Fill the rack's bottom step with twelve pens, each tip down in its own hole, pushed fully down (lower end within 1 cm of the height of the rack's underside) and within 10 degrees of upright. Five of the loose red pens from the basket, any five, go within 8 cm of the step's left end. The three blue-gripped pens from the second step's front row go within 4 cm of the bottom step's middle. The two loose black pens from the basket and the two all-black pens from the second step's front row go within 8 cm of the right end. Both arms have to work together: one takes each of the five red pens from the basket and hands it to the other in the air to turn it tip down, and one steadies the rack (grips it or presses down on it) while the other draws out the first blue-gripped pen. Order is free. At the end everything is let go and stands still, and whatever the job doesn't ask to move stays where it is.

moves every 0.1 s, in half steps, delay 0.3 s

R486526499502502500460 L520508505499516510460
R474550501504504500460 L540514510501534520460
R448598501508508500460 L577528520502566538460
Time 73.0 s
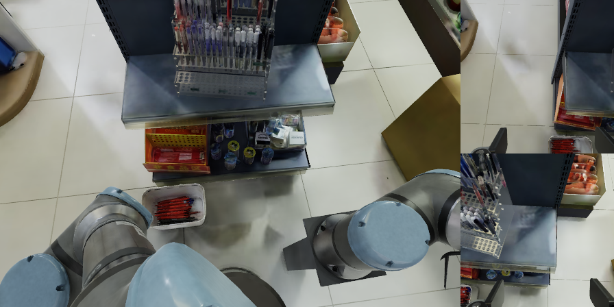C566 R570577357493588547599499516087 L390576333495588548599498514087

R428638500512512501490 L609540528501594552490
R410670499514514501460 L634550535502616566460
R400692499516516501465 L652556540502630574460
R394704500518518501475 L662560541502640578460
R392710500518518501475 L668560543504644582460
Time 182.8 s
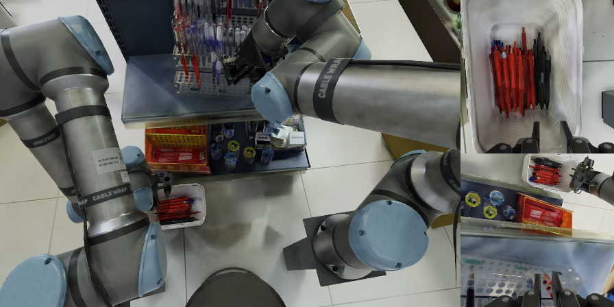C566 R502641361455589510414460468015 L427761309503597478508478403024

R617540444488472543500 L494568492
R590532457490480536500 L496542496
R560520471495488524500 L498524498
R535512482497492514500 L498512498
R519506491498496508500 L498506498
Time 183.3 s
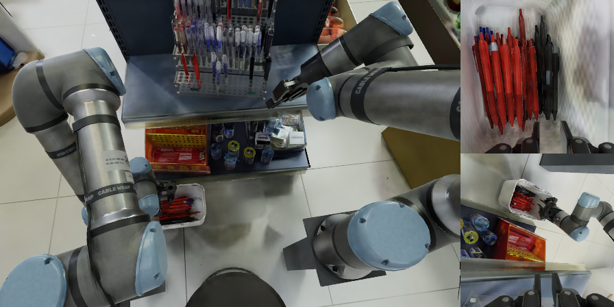C566 R527651349431571489439434457015 L425781307502597475507474404024

R508504494
R504502498
hold
hold
hold
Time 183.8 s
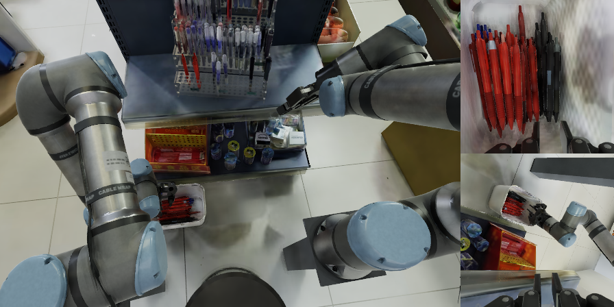C566 R532652346427567485445429456015 L425783307502597474507474404024

hold
hold
L512516493494500500489
L525534485488500499489
L541556476480500499489
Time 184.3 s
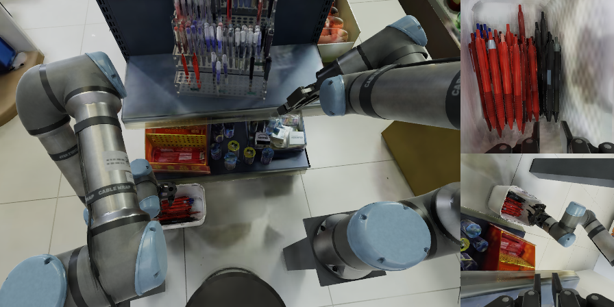C566 R532652346427566485445429456015 L424783306501597474507474404024

L554572467474500497490
L554576467472500499500
L552574467474500499500
L541568474480500499500
L531564480486500499500
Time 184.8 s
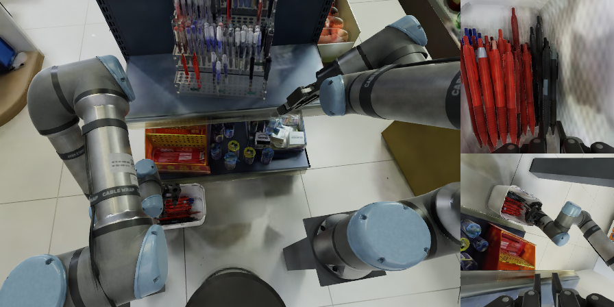C566 R532652347427566485445429456015 L428789304502595468506468406013

L519554487490500499500
L512546493
L506534496
L504526498
L502518498
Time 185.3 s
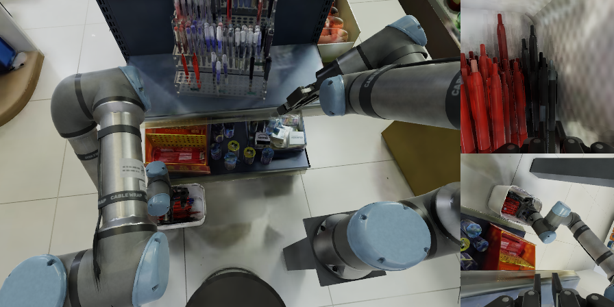C566 R532652347427566485445429456015 L434799301503591459506459409013

L502514498
L502508498
L502506498
hold
hold
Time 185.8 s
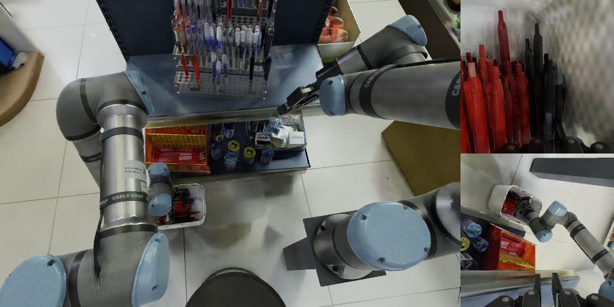C566 R532652347427566485445429456015 L434803300503591458506458410013

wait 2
L502500498500500500487
L502500498500500500487
L502500498500500498487
hold
L500496500500500500492
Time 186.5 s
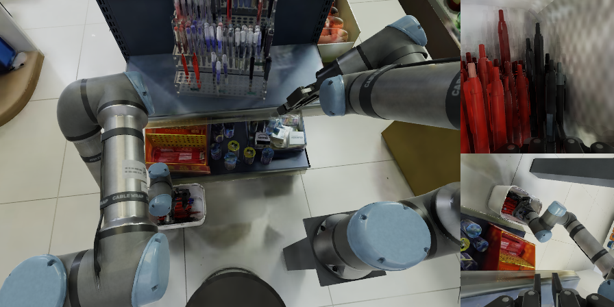C566 R532652346427566485445429456015 L434803300502591458506458410013

L500496500500500500492
L500496500500500500492
L500496500
hold
L500496502
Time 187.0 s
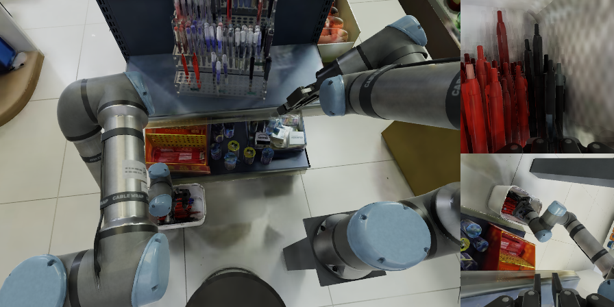C566 R532652346427566485445429456015 L435803300503590457506457410008

hold
hold
hold
hold
hold
hold
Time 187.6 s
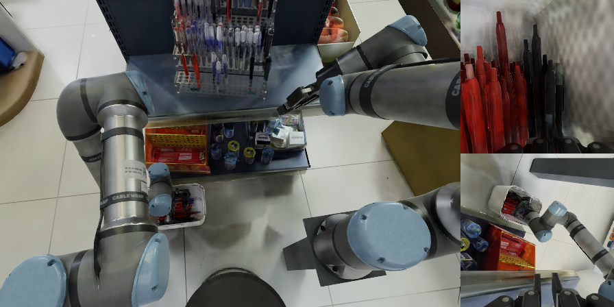C566 R532652346427566485445429456015 L435802300503590458506457410008

R500500500500500500528 L500486504
R500500500500500500528 L500470508
R500500500500500500528 L497440516504500500492
R500500500500500500528 L497414522508498500492
R500500500500500500513 L494382536522496501492
L491356548534494504492
L495338554542490502492
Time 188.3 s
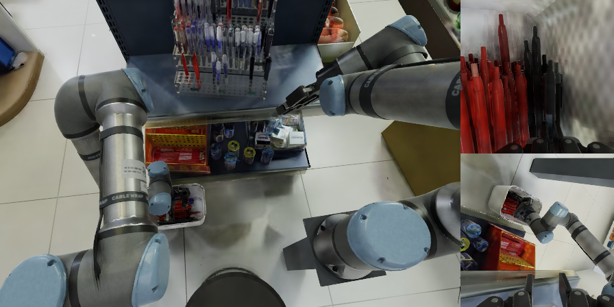C566 R532652346427566485445429456037 L434799301503591458506458409008

L501324556548488501492
L514318547548484497492
L526312537546482492492
L547304527545478488492
L565298519543476482492
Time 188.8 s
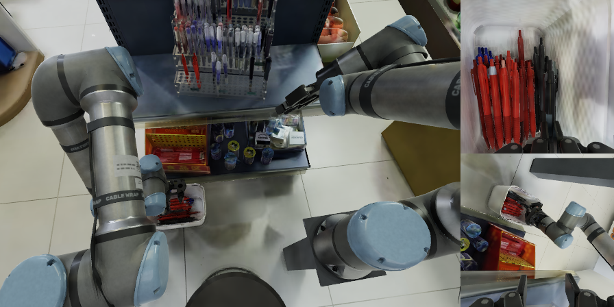C566 R532652346427566485445429456043 L434775309503597477510476403008

L587296519539474478492
L603296522537472474492
L625304527532472470492
L640314534528470465492
L654324538524472463492
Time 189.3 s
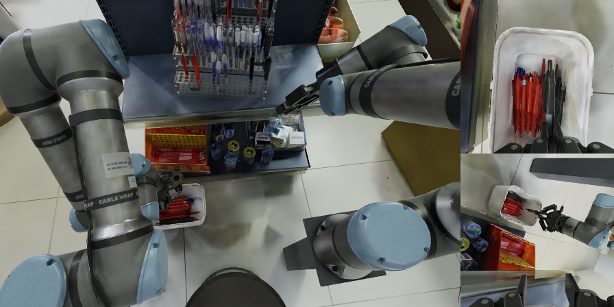C566 R532652346427566485445429456043 L442749313511599498520496402008

L662330543520472461492
L668336545518472459492
L672338545518472459492
L674338547516472457492
L674338547516474459492
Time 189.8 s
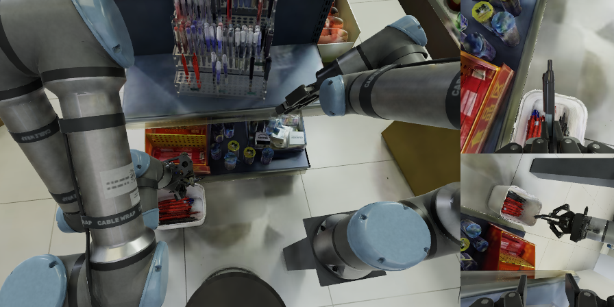C566 R532652346427566485445429456043 L462721319527595516535505406008

L674338549516474457492
L674338549516474459492
L672338549516474459492
L672338549516474459492
L659342555514478467492
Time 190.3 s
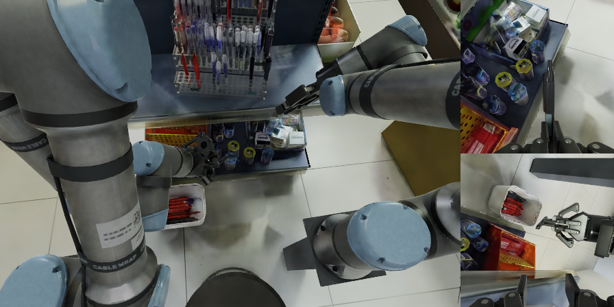C566 R532652346427566485445429456043 L488697326543585529549505413008

L647348558511482473492
L625364559507488480492
L607378558505492488492
L581404550502496494492
L562424541
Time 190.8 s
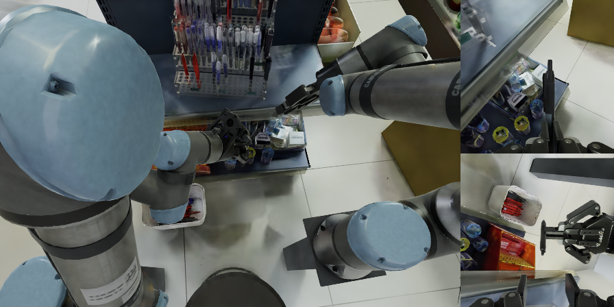C566 R532652346427566485445429456043 L512674335553574541560501420008

L541450528
L525468517
L513482511
L506492506
L502496504
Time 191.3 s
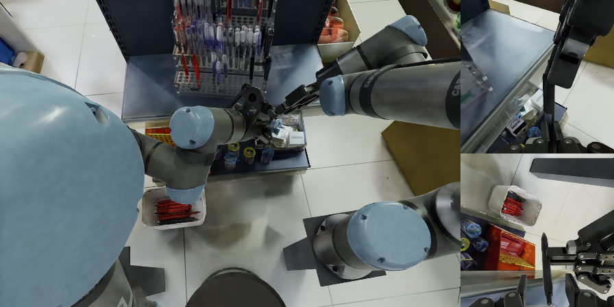C566 R532652346427566485445429456043 L524660342555571544562500422008

hold
hold
hold
hold
R498500500500500500460
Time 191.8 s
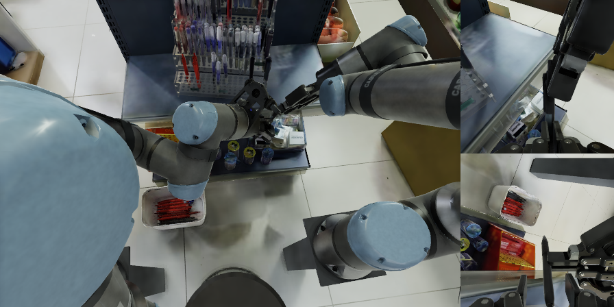C566 R532652346427566485445429456043 L525658343555571544562500422008

R498498500500500500460
R496498498500500500460
R496498498
R496498498500500500471
R498498498500500500487
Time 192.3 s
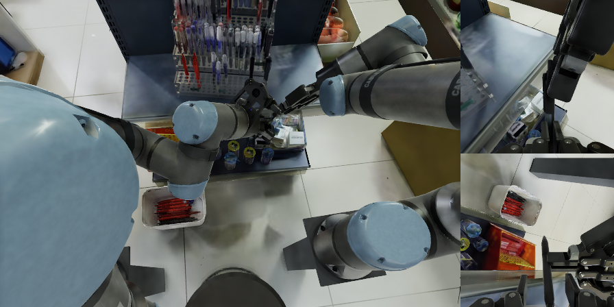C566 R532652347427566485445429456036 L525658343555571544562500422008

R498500498500500500490
R498500498500500500490
R498500498500500500490 L500500498500500500516
L498500498500500500516
L485500487500500500516
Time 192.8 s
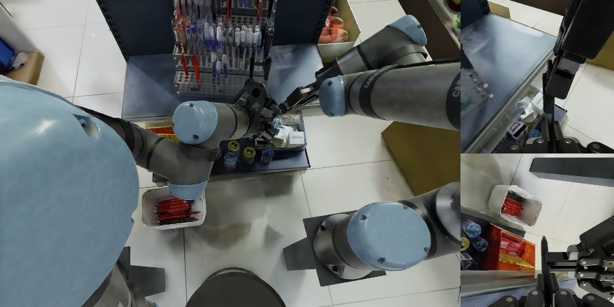C566 R531652346427566485445429456010 L525658343555571544562500422008

L471500476500500500516
R492488508505508490490 L450504463500502500506
R483476515507514480490 L434510452498502502500
R468456530516528461490 L417524449495506510500
R456436544521540447490 L406536451493510516500
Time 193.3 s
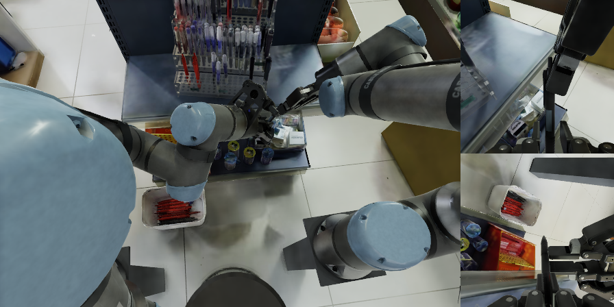C566 R531652346427567486444429456010 L523658341555571544562500422024

R443420555528552433490 L381560446489518525500
R437408563532560426490 L357578442486522533500
R436404565534560428490 L337594437482528539500
R439402563534558432490 L323604432480530543500
R445410561531552438490 L315610430480532545500
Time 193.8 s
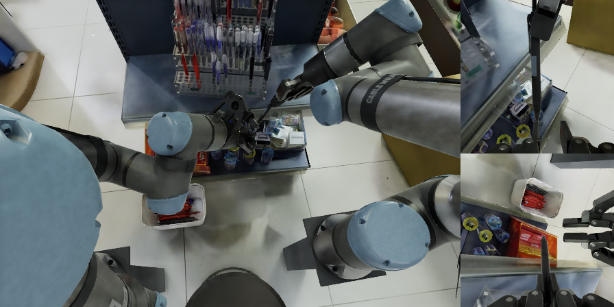C566 R526646350442582500425447461010 L511662335552575540559502419024

R451416561529546441490 L310612428478532545500
R460436570525538451490 L308612426477534547500
R470454580520532459490 L306612426477534547500
R481478589514522471490 L314608428478532545500
R491496596509514480490 L319604430478532545500
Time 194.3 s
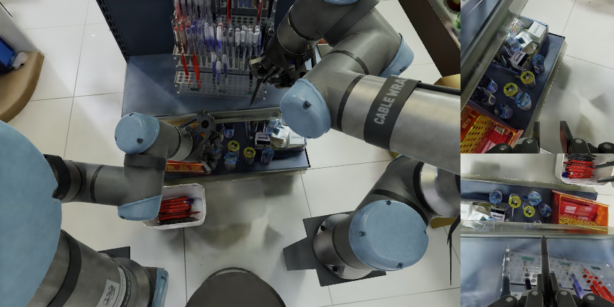C566 R517632361482595527402486483010 L481680324536590524544506410024

R497508586505508488490 L339594437480528539500
R502512576502504494490 L359582442482524535500
R503510554 L388564456487520527500
R502508534 L414550465489516521500
R501504520 L445532477493510514500
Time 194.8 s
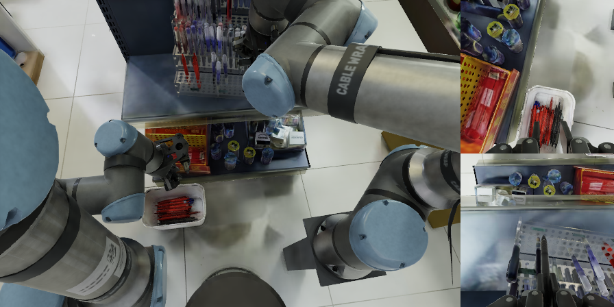C566 R515630372496594533400499491010 L456694316519598510529505404024

R499502510 L467520484496506508500
R500500506 L482512491
L492506496
L496504498
hold
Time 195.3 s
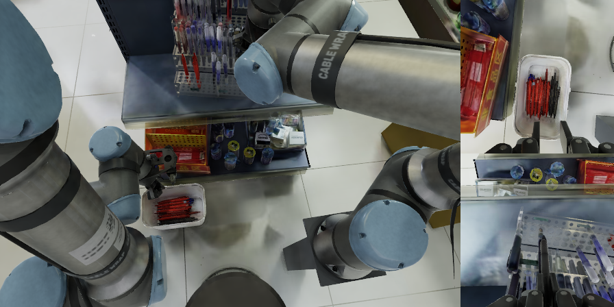C566 R515631377497594534400500492009 L444701311509600504521502402024

hold
hold
hold
hold
R500512498
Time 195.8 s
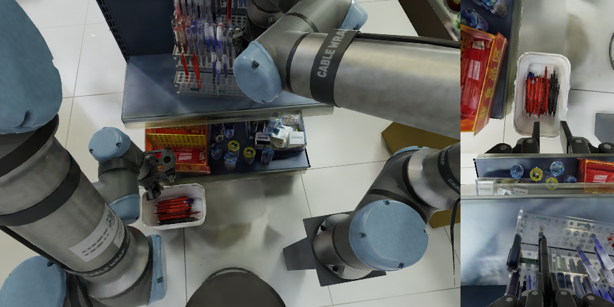C566 R515631378497594534400500492009 L443701311509600504521502402024

R500524498498500498490
R500538498
R500552498496500496490
R500560498
R500566498
R500568498
R500570498
R500564498
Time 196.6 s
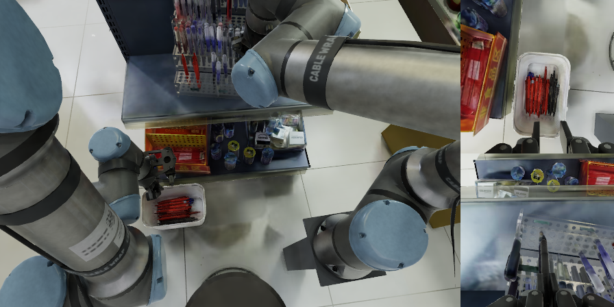C566 R515636378498594533400501492009 L443701310509600504521502402024

R500558498
R502550498
R502544498
R502532498
R502522498
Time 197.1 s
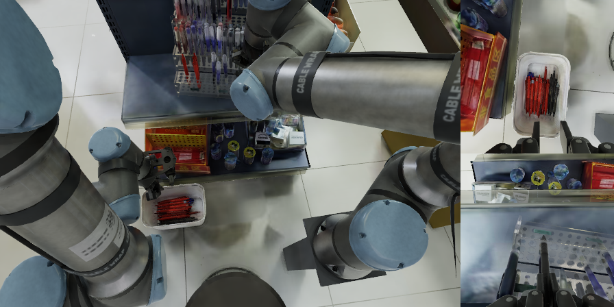C566 R515646378499595532400501492009 L443701310509600504521502402024

R500512498
R500508498
R500504498
hold
hold
